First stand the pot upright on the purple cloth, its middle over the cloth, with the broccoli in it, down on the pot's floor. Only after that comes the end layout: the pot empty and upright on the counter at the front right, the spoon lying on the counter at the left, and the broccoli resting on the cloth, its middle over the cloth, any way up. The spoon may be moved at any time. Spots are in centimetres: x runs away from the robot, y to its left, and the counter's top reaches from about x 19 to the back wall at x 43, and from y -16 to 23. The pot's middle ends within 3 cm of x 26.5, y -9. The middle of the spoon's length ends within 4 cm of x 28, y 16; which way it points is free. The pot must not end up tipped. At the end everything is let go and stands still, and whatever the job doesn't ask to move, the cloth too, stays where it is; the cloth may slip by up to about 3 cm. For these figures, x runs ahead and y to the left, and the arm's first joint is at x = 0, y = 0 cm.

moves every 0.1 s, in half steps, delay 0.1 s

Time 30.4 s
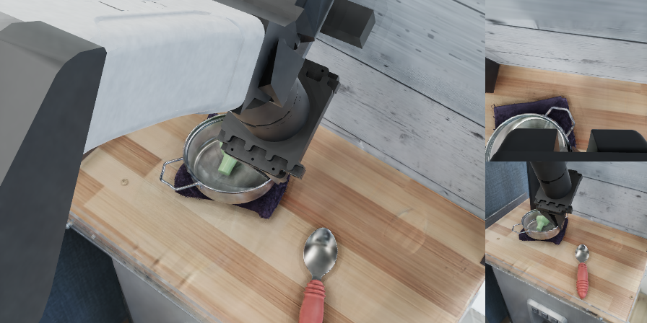C554 R505638346525588541586500449004

R511500521
R511502523
R509500519
R508500517
R506500513
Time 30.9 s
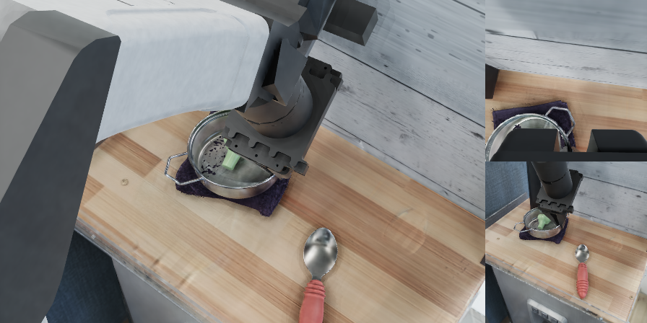C554 R506639348525587542586500449004

R506500513
R506498511502502500523
R506498511502502500523
R506498511500502502520
R506492511
R508486513
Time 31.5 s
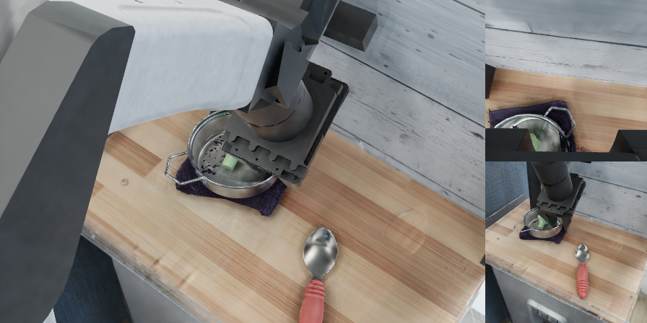C554 R506641349524588541586500448028

R505486509
R503492504
R500496500
hold
hold
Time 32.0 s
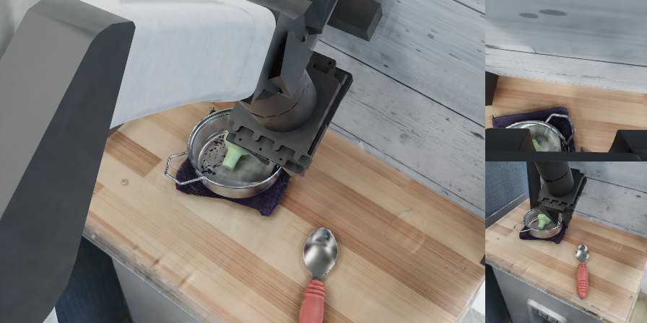C554 R507639350525587542585500448028

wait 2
R503478504507500495500
R505456507513500492500
R504426501513500492500
R505404493511500494500
R508412473509492495500
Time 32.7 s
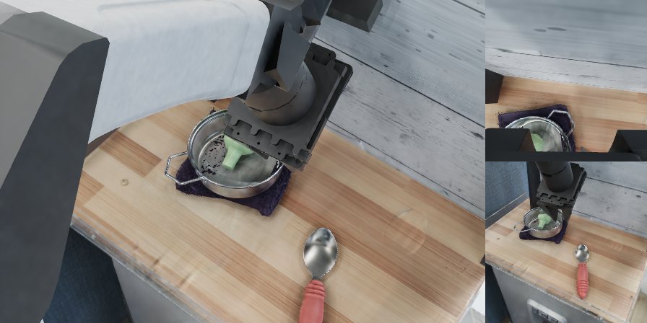C554 R506632348526587543585500448028

R513430452511486494500
R510460454507486495500
R504490443503480495506
R496520426498476498506
R494534404496474501500
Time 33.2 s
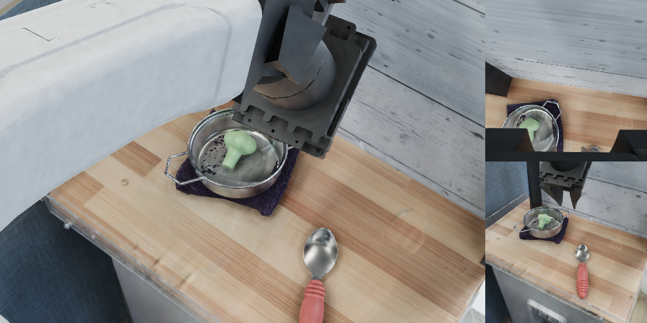C554 R510622340526583550588501452034

R492528430498476500500
R489526435500474500500
R490528429500472500500
R491532410500472500500
R489526437500474498500
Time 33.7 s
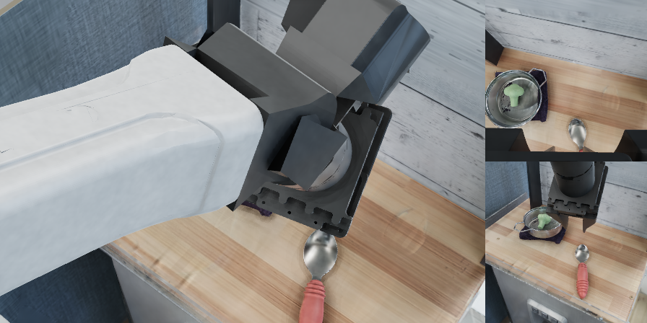C554 R511625324521583551592502460034

R488526445502472498507
R486526447502474498507
R488528441500476500500
R487524453500476498500
R489522463502478498500
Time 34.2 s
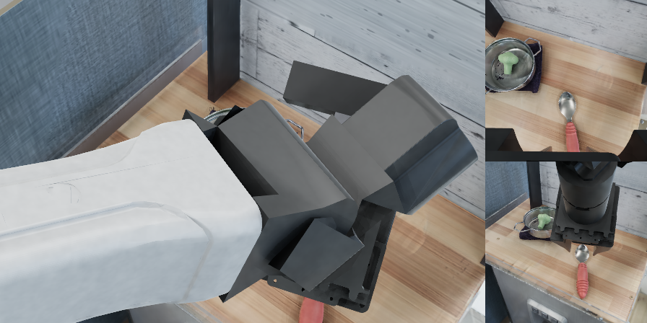C554 R511628313516583554595502469041

R488520473502482498500
R486520476502486500500
R485520478500488500500
R484520476500488500500
R486518476500490500500
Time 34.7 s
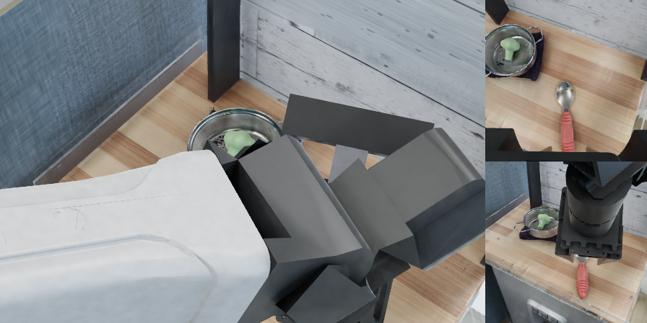C554 R512629310514582555597501474041

R486518476500490500500
R487520478500490500500
R486518484500490500500
R484518488500492500500
R483516492
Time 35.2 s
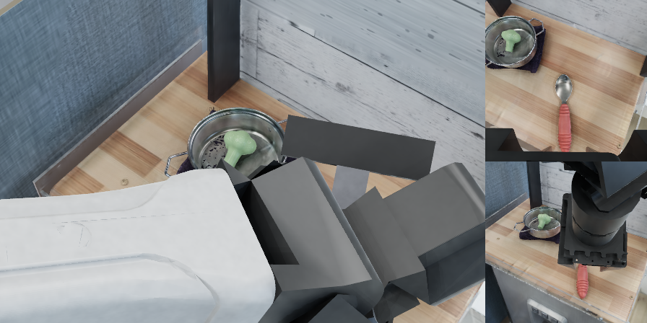C554 R512629306513582556597500478041

R483516492
R485516492
R485516492
R489512493
R493506497
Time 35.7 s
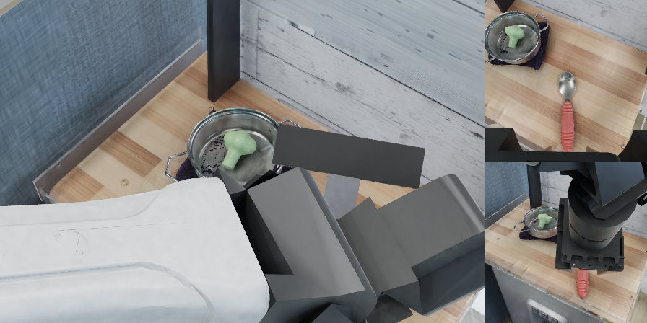C554 R511631306511582556598501479041

R498504498
R498502500
hold
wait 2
R504520516
R508534527
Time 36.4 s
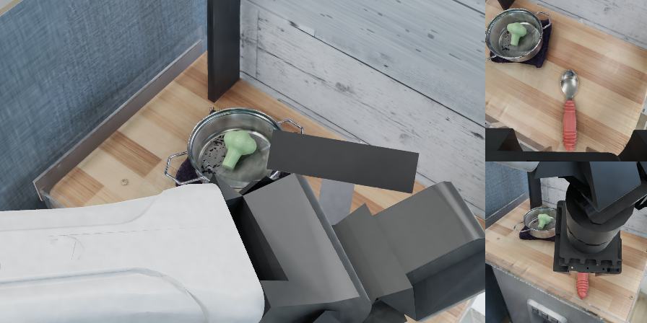C554 R510631306511582557598500480041

R503536524
R494540517495504509500
R498538514495504507500
R500536514495504507500
R500532512495504507500
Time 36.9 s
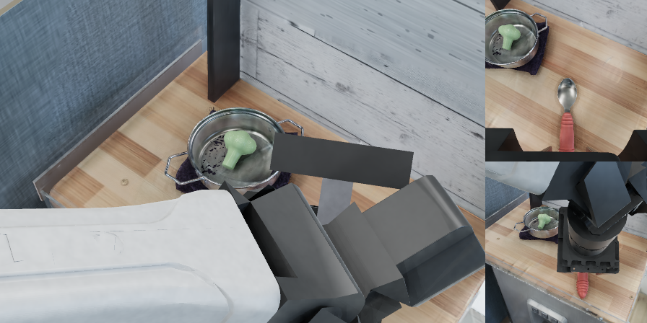C554 R512638311512581558598499481041

R499526508495504505500
R499524508495504505500
R499526508495504505500
R499526508495504505500
R497526507495502505500
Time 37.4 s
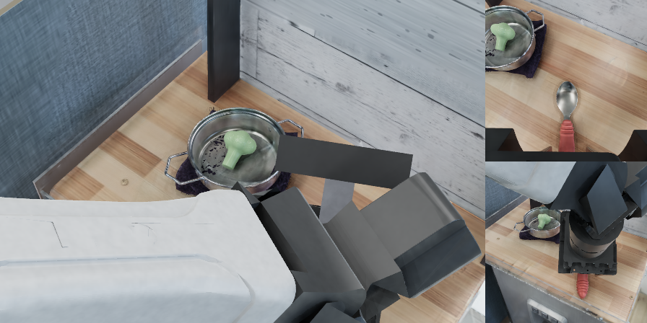C554 R512641313512581558598500480041

R499520504494502503500
R498516502494502503495
R498512500496502503495
R498512500
R498510500
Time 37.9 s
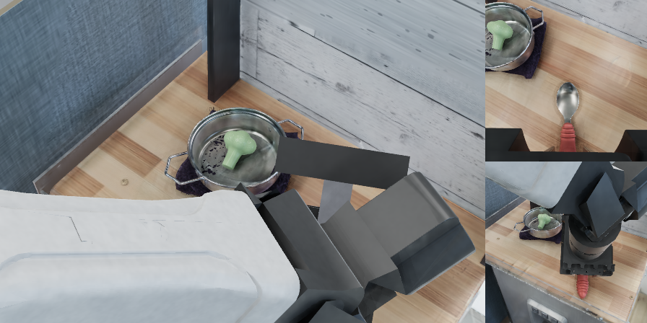C554 R512642313511581557598500480034

R500510500
R500508500
hold
R500500500498502500495
R500500500498502500495
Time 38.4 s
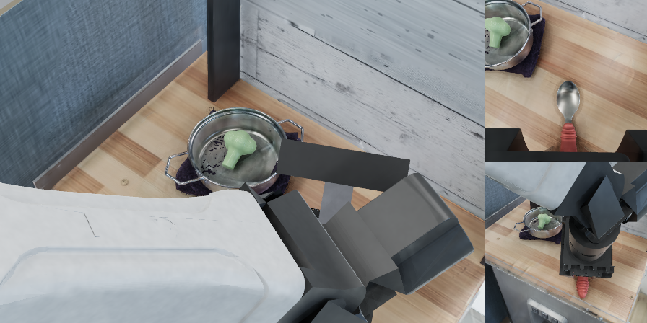C554 R512644313511582556598501480033

R500500500500500500489
R502498500500500500489
R502498500500500500489
R502498500500500500490
R502498500500500500495
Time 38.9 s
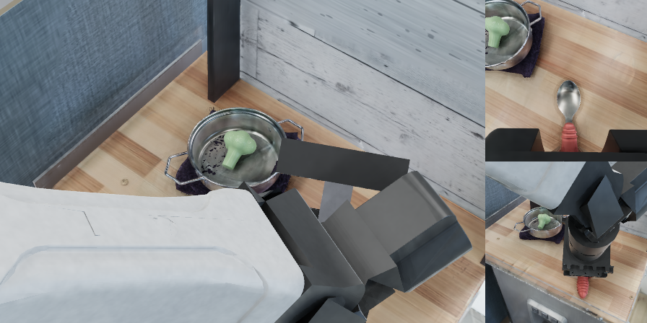C554 R512644313511582556598501479019

R502498500500500500491
R502498500500500500495
R502498500500500500495
R502498502500500500495
R502498502500500500505
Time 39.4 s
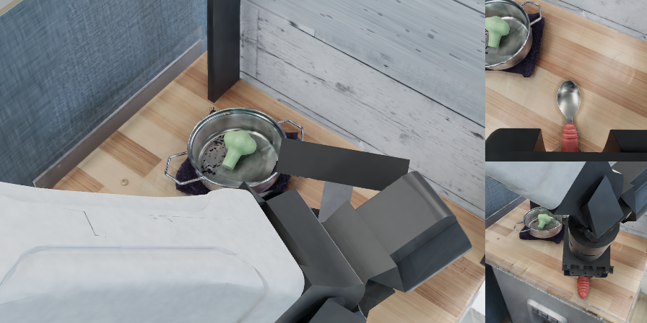C554 R512644313511582556598501479018

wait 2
R509478505505500491500
R513458508510500482500
R516426510510500482500
R516400510508500487500
R509388519507500489500
R504382530508500487500
R478404544507502489500
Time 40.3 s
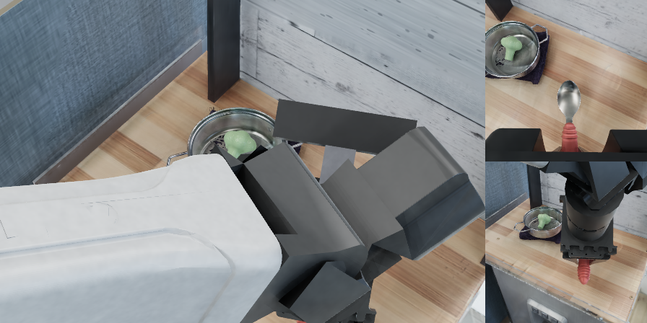C554 R511629315512581557598499480018

R461426550505508493500
R454446545504512497500
R450460543502516500500
R448464546502518498500
R442468549504520499500
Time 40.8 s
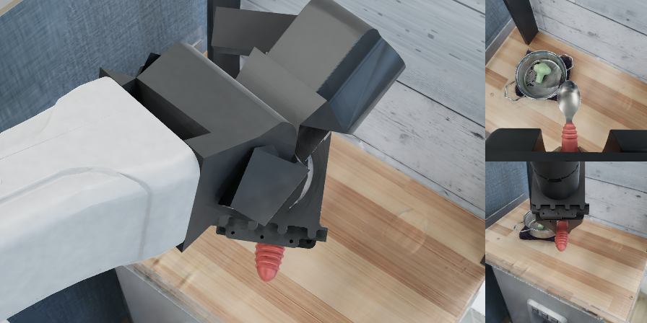C554 R500621325512582556598498482018

R466470533506520497500
R467468535506522497500
R460464544508520497500
R445462556508518499500
R465470541508518499500
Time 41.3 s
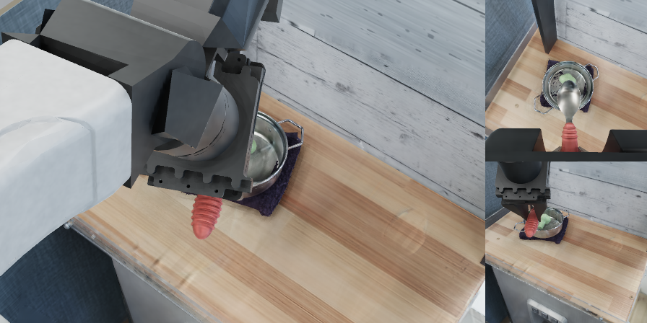C554 R489618332514583554598498478018

R465478541506520501500
R458478544504518501500
R441474557506516501500
R461476542506516501500
R463494540506518501500
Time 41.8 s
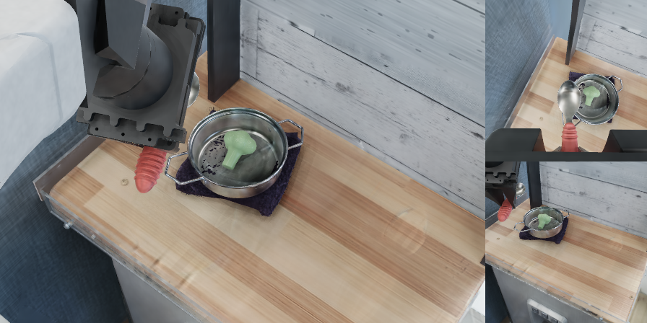C554 R478616341515584553597499474018

R460510542504516501500
R459512540504512501500
R474530532506512501500
R486544528510510501500
R492546511506508501500
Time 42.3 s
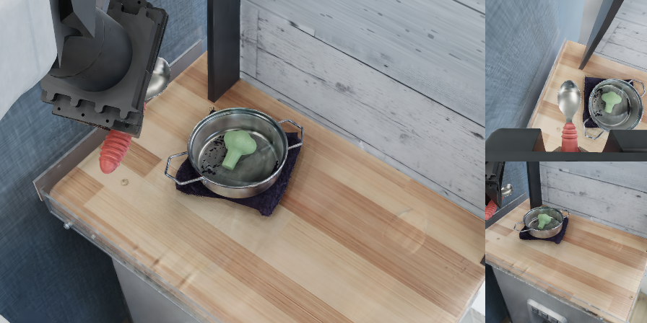C554 R471620348518583553595500469018

R494572489494504501500
R496574488
R497568490
R496564484
R496552488
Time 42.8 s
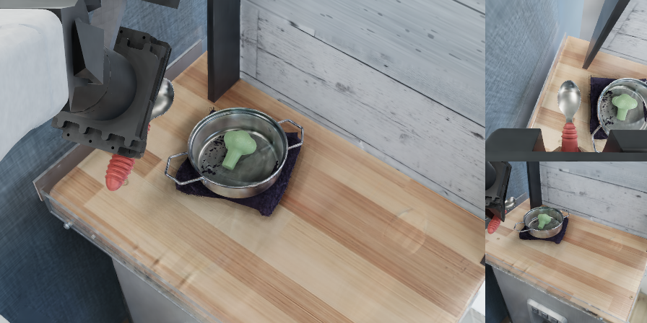C554 R471632350519582554594500467018

R497546490
R496542488
R496536488
R496526488
R497524492
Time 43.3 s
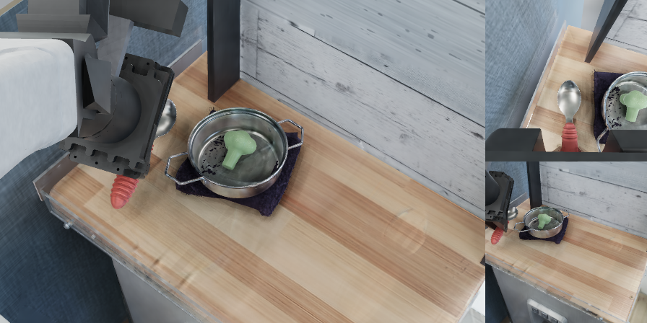C554 R471639349519583553594500467018

R495524497
R495528495
R497530492
R497524490
R497518490
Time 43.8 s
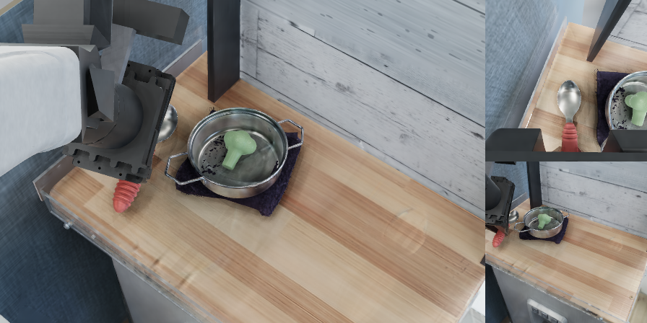C554 R471642350519583553594500467018

R497512490
R497512492
R497512490
R497512490500500500520
R497508490500500500520
R497502496500502500512
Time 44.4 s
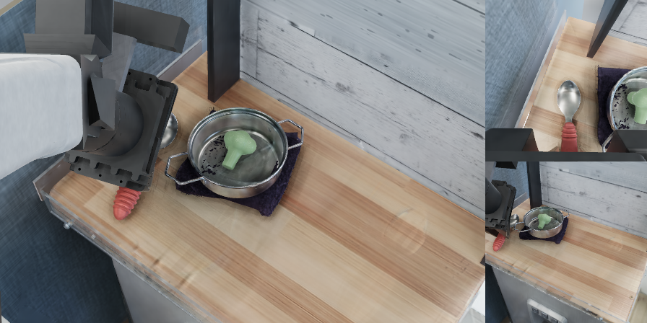C554 R470644349519583553594500467033

hold
R500496502
hold
hold
hold
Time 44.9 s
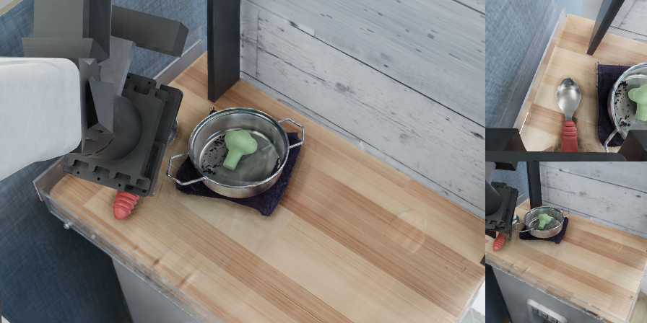C554 R470644349520583552594499466037

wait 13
R499480508508498501500
R500462512516498500500
R500438512514498500500
R499426508506498501500
R510416513
R522404525506496499500
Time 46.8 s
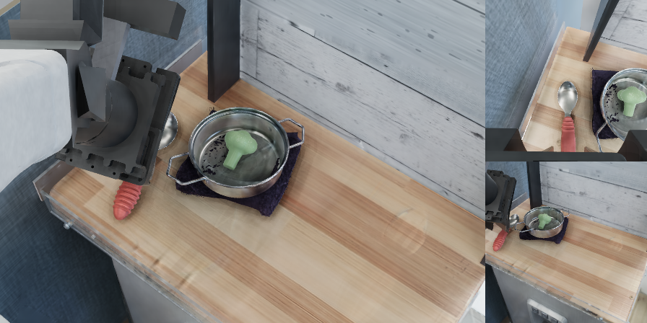C554 R470635348520581555594500466037

R537428521504492499495
R550458513500490500495
R547484503496488501500
R537492503494486501500
R527494506496486501500
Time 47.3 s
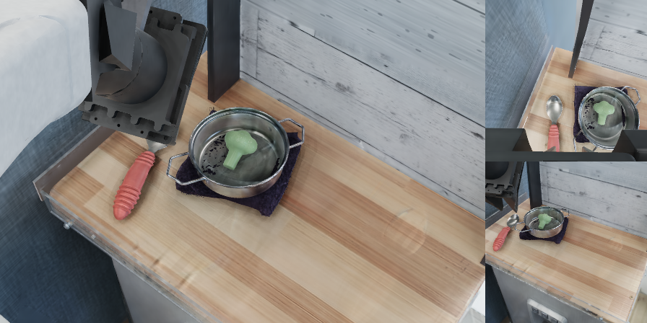C554 R479625349520581555594500467031

R523494509496488501500
R517506508496490503500
R515514508496492503500
R513518506496492503500
R513522506496494501500
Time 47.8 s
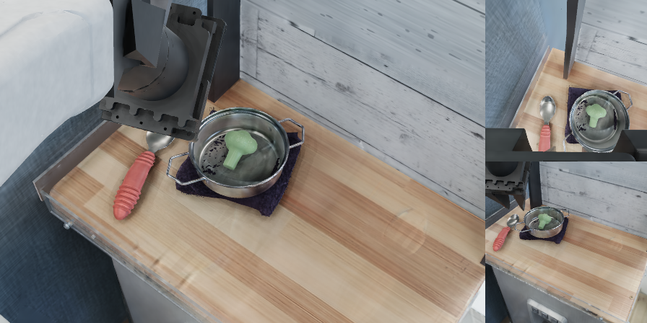C554 R482624349517582555596500470031

R513522506496494501500
R508522503496496503500
R506520499496496503500
R504520499496496503500
R504520497494498503500
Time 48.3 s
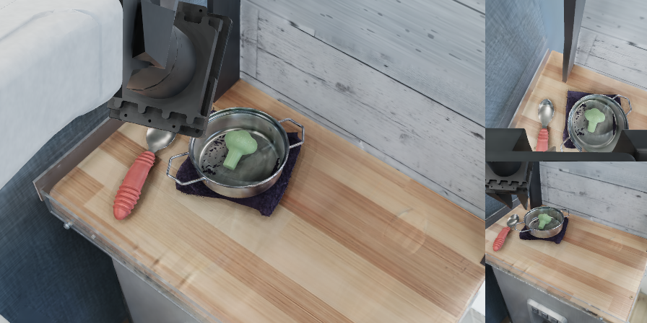C554 R483624351517581556596500472031

R504522497494498503500
R503520495494498503500
R501514496
R499508496
R500506498
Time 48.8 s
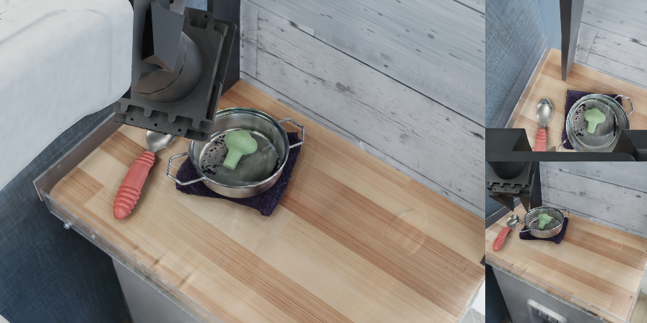C554 R483626350515582555596500473031

R500504498
hold
hold
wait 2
R504510514508512497500
R506522529515524494500
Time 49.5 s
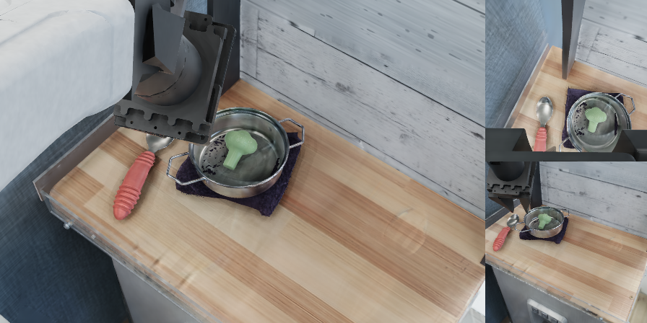C554 R483627351515581556596501473031

R506534529511526494500
R505540520504524497500
R506530511500516498500
R505522509500512500500
R504518512502506500500
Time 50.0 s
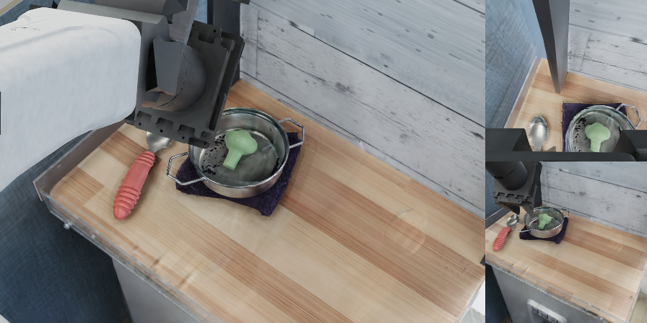C554 R485633356523578558593500463031

R502520512
R501516506
R501514504
R501512508
R501514508
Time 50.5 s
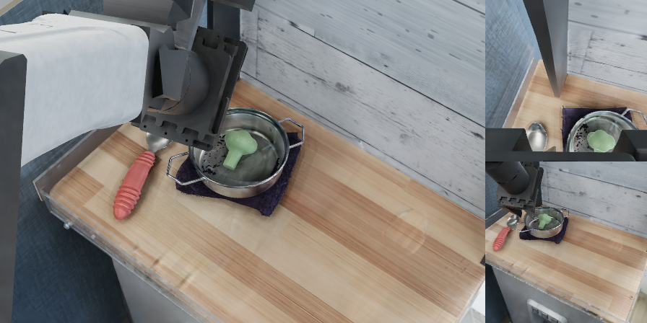C554 R486636358524577559592501462031

R501516506
R499514504
R499508504498502498486
R498504502498502498486
hold
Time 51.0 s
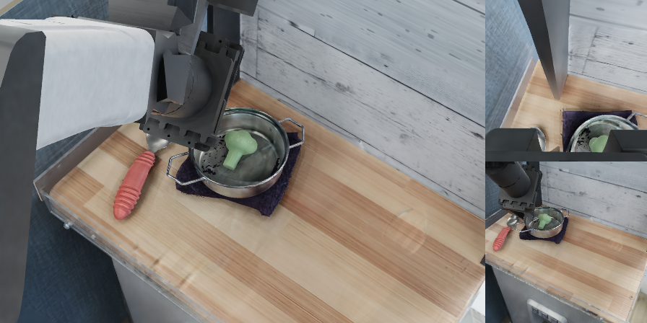C554 R486639359524578558592500462012

hold
R500496502
R500496502
R500496502
R498496502
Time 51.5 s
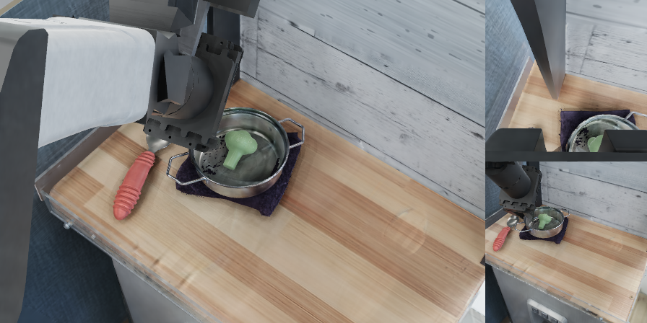C554 R487639359525578558592499461017

R497496505502500502483
R497496505502500502483
R498496502502500500495
R498496502
R498496502
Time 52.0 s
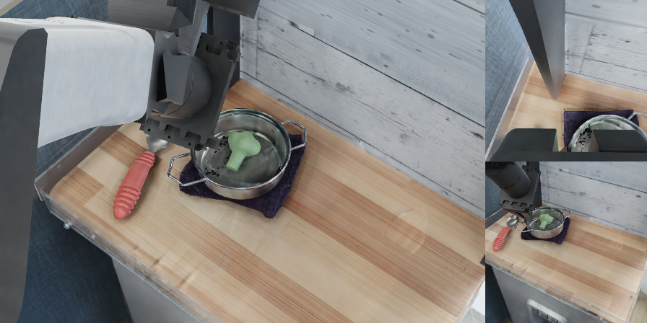C554 R487639359525578558592499460005

hold
hold
hold
hold
hold
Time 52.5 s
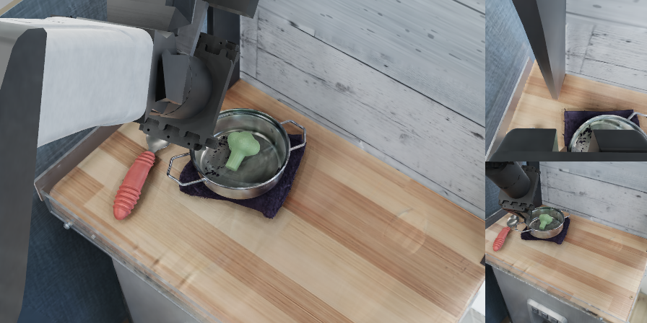C554 R487639359525578558592499460005

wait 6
R501476506508500499496
R503456510514500498496
R510430501512500498496
R515416490508500499496
R530436471
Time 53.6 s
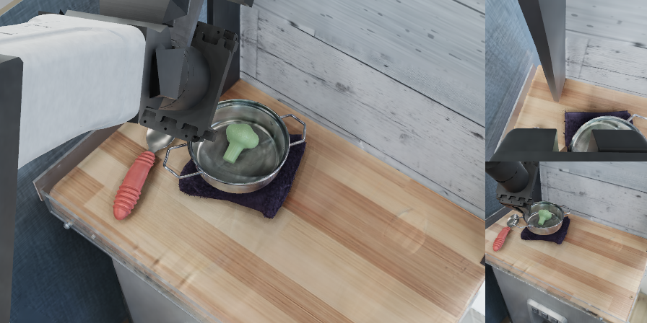C554 R486634358526576560592500460005

R545454461508498499496
R548480443
R542508425494494499496
R537528416490492501496
R536532414490492501496
